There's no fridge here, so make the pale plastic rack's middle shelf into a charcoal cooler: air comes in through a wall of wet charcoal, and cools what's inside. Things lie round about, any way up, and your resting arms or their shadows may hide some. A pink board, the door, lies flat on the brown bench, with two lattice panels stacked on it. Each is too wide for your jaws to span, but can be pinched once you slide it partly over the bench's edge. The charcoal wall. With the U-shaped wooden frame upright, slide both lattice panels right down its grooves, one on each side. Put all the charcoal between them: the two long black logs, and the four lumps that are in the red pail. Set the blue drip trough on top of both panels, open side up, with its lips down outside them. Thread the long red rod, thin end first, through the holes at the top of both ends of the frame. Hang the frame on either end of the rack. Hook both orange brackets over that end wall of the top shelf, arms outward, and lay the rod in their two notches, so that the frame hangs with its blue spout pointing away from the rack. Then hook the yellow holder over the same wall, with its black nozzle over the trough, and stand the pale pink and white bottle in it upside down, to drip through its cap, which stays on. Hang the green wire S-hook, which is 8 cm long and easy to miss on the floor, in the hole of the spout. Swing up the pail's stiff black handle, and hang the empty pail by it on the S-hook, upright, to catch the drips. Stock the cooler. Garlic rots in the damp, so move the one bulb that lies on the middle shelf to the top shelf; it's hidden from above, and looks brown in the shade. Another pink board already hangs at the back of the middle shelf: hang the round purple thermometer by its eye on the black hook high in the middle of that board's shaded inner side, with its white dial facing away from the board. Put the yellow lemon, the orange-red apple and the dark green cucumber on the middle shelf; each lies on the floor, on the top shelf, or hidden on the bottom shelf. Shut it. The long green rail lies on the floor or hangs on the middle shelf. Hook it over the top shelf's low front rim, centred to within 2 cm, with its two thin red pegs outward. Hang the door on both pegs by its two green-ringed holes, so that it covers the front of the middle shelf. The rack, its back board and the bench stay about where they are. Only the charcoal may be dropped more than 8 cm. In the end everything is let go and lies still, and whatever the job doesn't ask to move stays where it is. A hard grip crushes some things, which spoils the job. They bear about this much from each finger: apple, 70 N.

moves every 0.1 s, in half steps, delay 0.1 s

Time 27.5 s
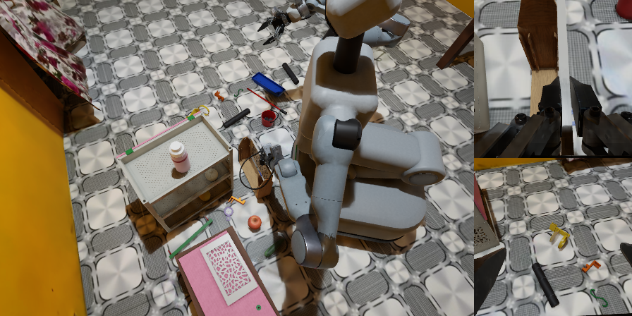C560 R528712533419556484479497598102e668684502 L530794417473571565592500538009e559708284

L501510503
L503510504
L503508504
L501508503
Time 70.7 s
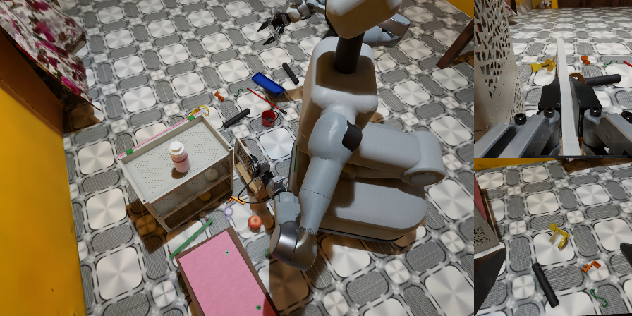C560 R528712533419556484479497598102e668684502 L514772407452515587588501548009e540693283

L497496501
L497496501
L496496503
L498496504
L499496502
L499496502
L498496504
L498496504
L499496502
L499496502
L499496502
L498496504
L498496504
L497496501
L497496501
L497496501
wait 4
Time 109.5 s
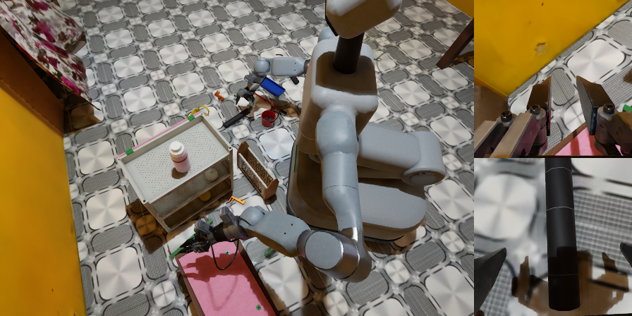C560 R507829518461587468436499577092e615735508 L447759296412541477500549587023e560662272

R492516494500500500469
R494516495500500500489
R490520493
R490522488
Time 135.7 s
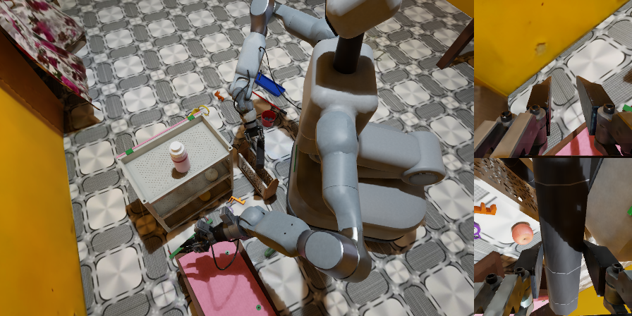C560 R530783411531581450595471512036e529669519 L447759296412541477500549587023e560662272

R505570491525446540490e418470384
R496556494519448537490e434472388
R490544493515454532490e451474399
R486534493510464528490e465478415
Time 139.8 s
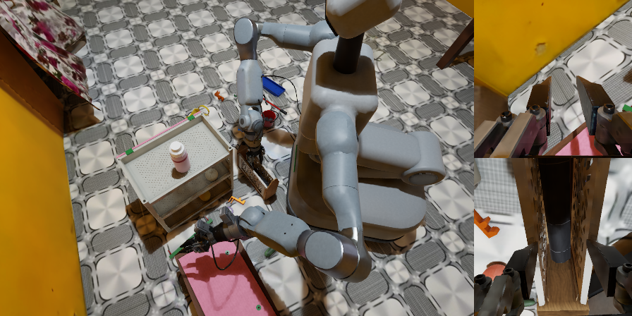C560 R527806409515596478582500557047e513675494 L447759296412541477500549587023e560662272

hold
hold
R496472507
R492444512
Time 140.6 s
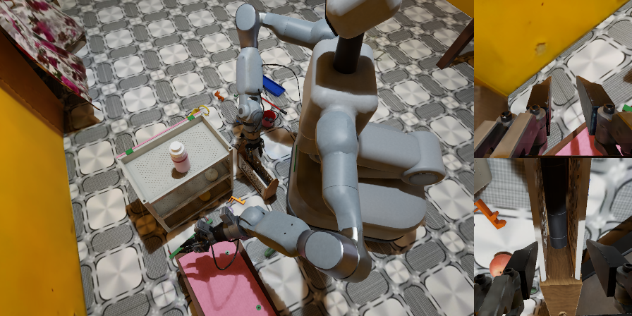C560 R525788411515596478583499556047e515661500 L447759296412541477500549587023e560662272

R499382497
R499382497
R497382496499498502471
R496382498499498502471
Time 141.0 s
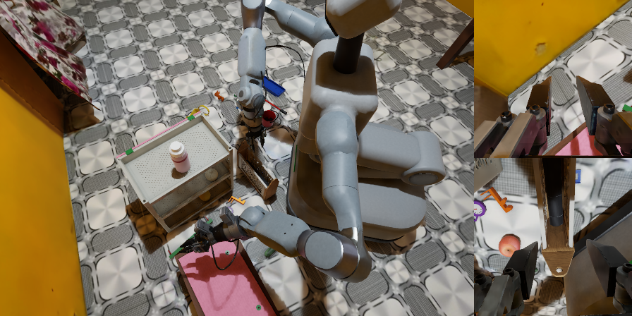C560 R525764411516596478582499557039e519647504 L447759296412541477500549587023e560662272

R496428498499500502480e521436504
R496476498499500502495e507466495
hold
hold
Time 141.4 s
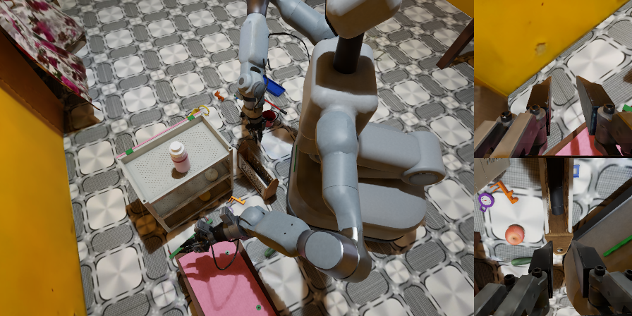C560 R525755411515596478583500556019e522639506 L447759296412541477500549587023e560662272

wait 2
R495506504498504499500e504502506
R480520521494514495500e513510527
R458542548488530487500e530524556
R439568579484548483500e548538578
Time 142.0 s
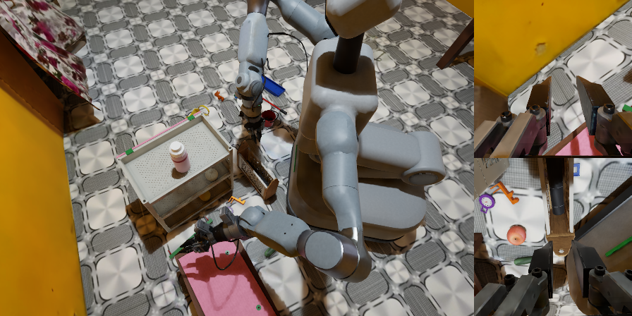C560 R519761417517593469589499545019e528642514 L447759296412541477500549587023e560662272

R433590614480562481500e566546594
R441612654480574481500e585552602
R462630694482582482500e603556602
R496644727484586483500e618558594
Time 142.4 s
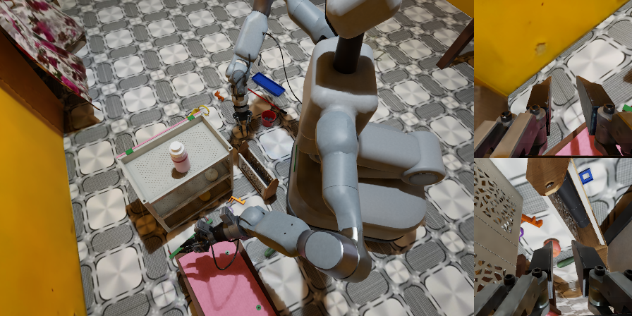C560 R509782448505585447599491494019e546651532 L447759296412541477500549587023e560662272

R540648752488588487500e629554582
R586644762497586489500e634546568
R631628753503580490500e633540552
R655606728506570492500e621530535
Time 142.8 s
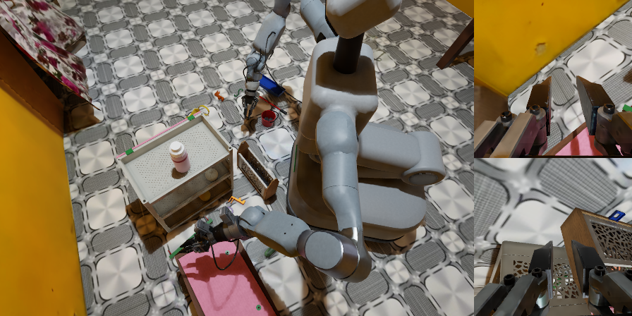C560 R522806492479582447582485445019e567659544 L447759296412541477500549587023e560662272

R660580687509558491500e603522523
R637554640510542494500e579514513
R589530581506524496500e548508507
R541512534504510497500e519504503
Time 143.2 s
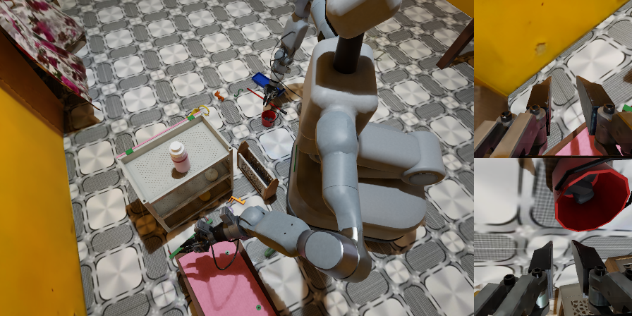C560 R549817520468585459561486422019e584662549 L447759296412541477500549587023e560662272

R509502509
hold
hold
hold
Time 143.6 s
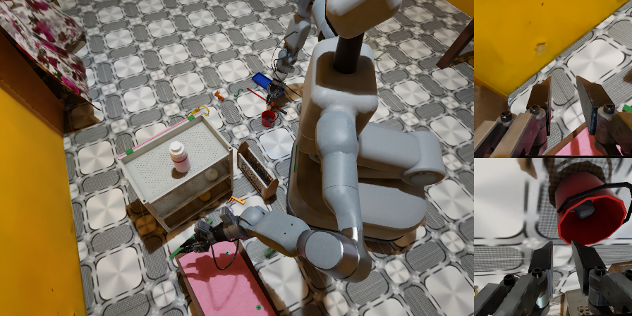C560 R550817521467586461560486421019e585663549 L447759296412541477500549587023e560662272

hold
R496510495
R491520491
R489526490
R493528492
R496522494e496522498
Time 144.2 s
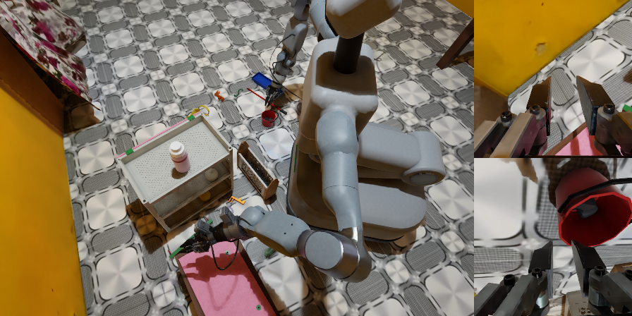C560 R547822519467586460559486421019e581666548 L447759296412541477500549587023e560662272

R496522494e501522498
R493524492
R492526489
R493522492
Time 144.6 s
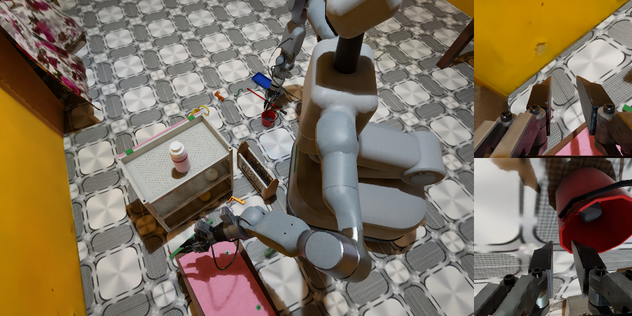C560 R546826517467586460559486421019e578671547 L447759296412541477500549587023e560662272

R495524493
R493526492e496526495
R496518494e507518499
R499508502
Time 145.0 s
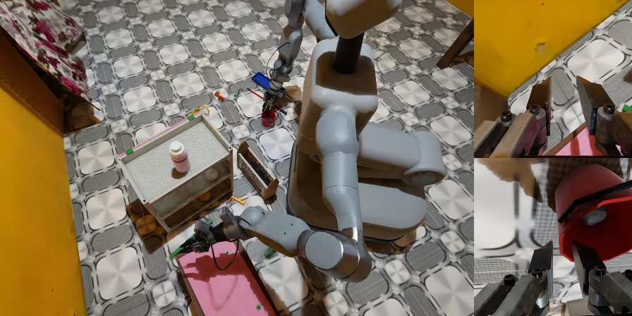C560 R544830515467586460560487421019e575674546 L447759296412541477500549587023e560662272

R504502505
R503502504500500500481
R504502502500500500481
R502502501500498500490
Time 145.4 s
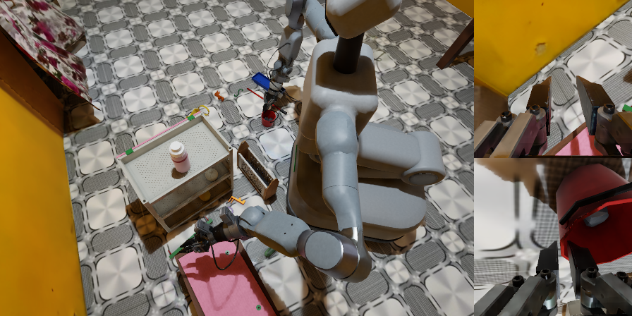C560 R544830515467586460560487421003e576675547 L447759296412541477500549587023e560662272

R502500501
hold
hold
R502484501
R502466501
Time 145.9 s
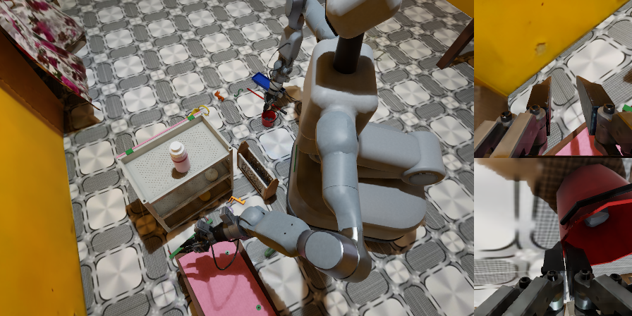C560 R544829516467586460560487421003e579673547 L447759296412541477500549587023e560662272

R498440499
R496424495
R491450495
R488480494
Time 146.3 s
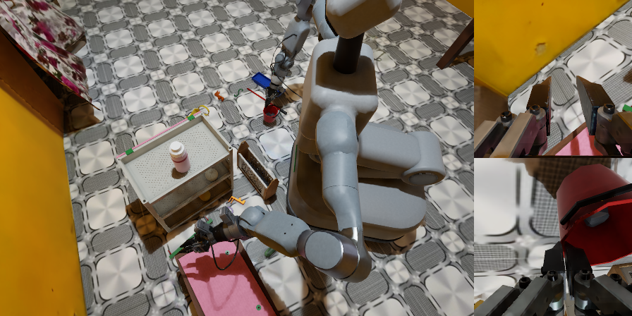C560 R545818516467586461560487421003e588666549 L447759296412541477500549587023e560662272

R496496495
hold
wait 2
R497498496498502499498e498500499
R485494490494506499498e494500499
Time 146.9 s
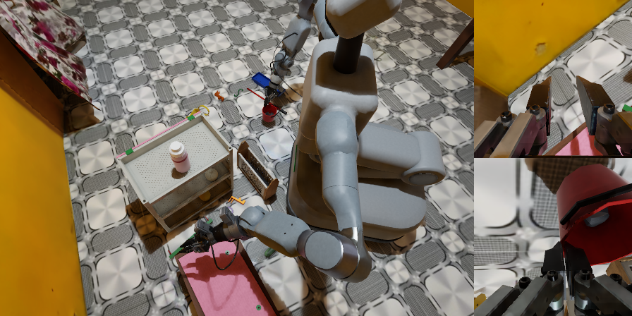C560 R544818516467586460560486421003e589665549 L447759296412541477500549587023e560662272

R467488481489510499498e489502499
R449480472485514499498e482502500
R438472464479520501498e476502499
R423466456477522502498e472502497
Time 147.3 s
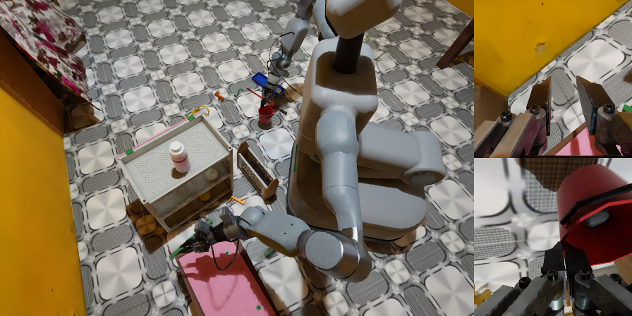C560 R536814510463581455549476416003e587665549 L447759296412541477500549587023e560662272

R409456449471524503498e471504496
R400446445467524503498e468504497
R400442445466524505498e467504494
R393436450465526507498e467504494
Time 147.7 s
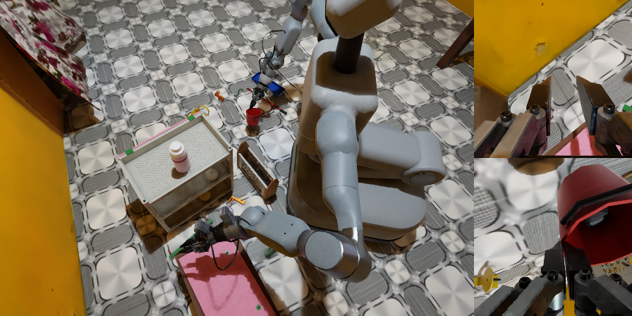C560 R513801498449566444532454417003e580666548 L447759296412541477500549587023e560662272

R395432451465526507498e467504494
R397430456467524508498e470504493
R402428459467522508498e470504493
R410430465469520509498e472504493
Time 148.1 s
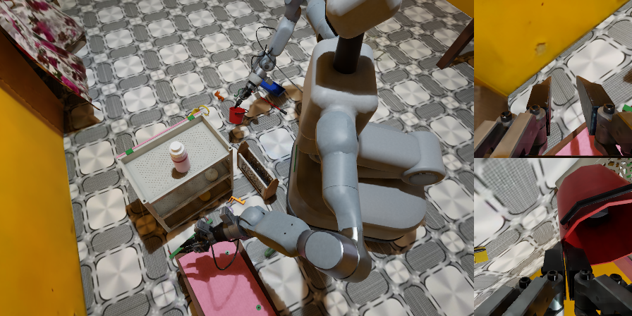C560 R494788490437551441520438424003e575666547 L447759296412541477500549587023e560662272

R424438473473516509498e476504494
R438450480477514506498e480504494
R454464488484510505498e486504497
R474478494492506503498e492502498
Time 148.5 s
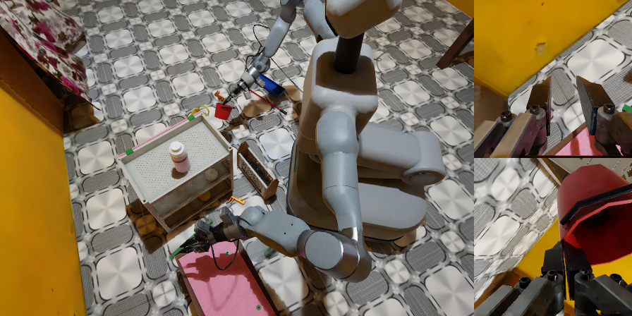C560 R481777486428537441516426434003e571667546 L447759296412541477500549587023e560662272

R490492497e496500498
R495498497
R496500498
hold
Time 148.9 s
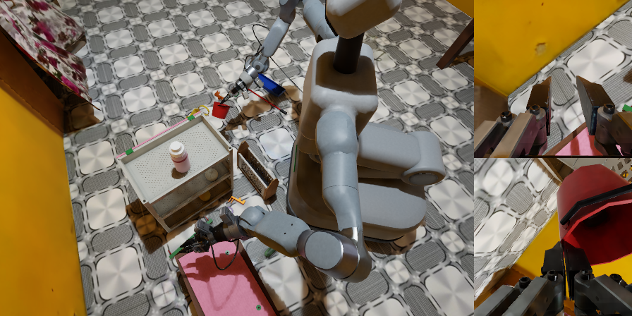C560 R480777486428537441515426435003e570667546 L447759296412541477500549587023e560662272

hold
hold
R494496499e498500499
R479486498497508501498e496496500
R458470494496516500498e492490498
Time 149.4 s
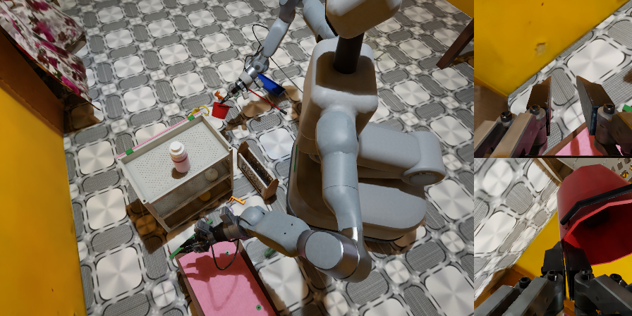C560 R478776487426537444513425435003e570666546 L447759296412541477500549587023e560662272

R446454483492520498498e488482496
R438444480488526496498e487476495
R440442476488530492498e485472495
R450444470487532486498e485466495
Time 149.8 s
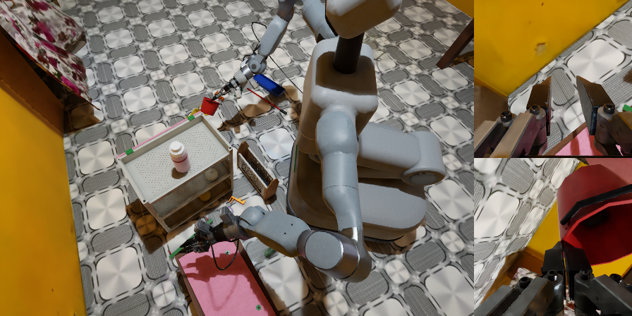C560 R465767485417537458496421439003e567662545 L447759296412541477500549587023e560662272

R465446464485532481498e486462493
R487452455483530476498e488458494
R513462448484530469498e488454492
R542474440485526463498e491452491
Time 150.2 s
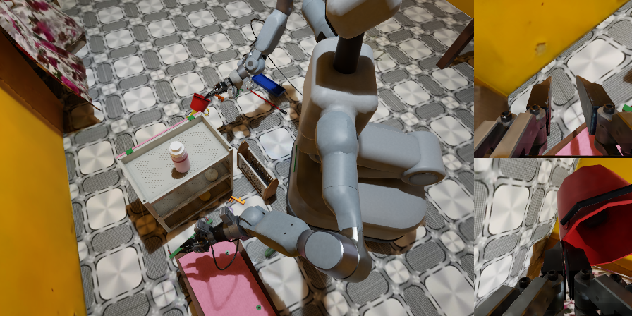C560 R462760480417550476466419452003e565654544 L447759296412541477500549587023e560662272

R569484432485520459498e494450490
R595490429487518455498e497450489
R619494430491514453498e499450488
R637496431493508452498e501452489
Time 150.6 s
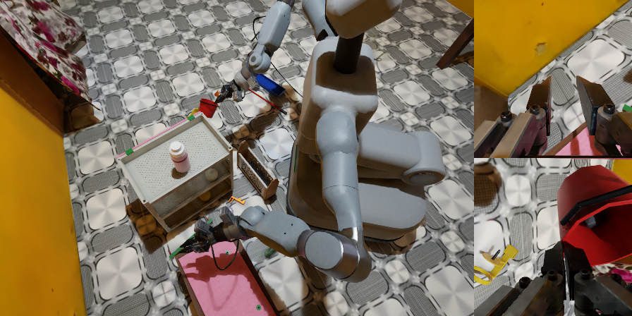C560 R484759466438577483430436468003e563644541 L447759296412541477500549587023e560662272

R645496440495506453498e504456488
R645492448498504456498e505460489
R635490459499500462498e507466490
R615490469500498469498e506472492
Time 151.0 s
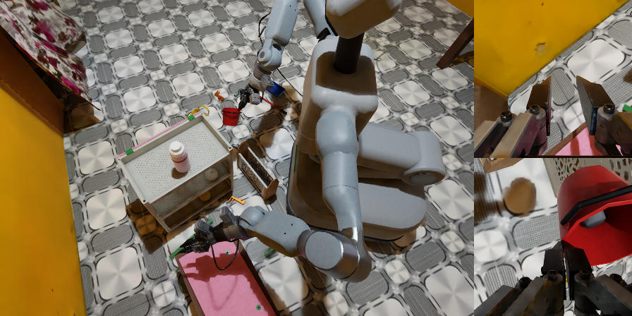C560 R510759458462591483413459472003e564637540 L447759296412541477500549587023e560662272

R586490481500500478498e505478494
R553494489500500487498e502488496
R521496495e501496498
R505498498
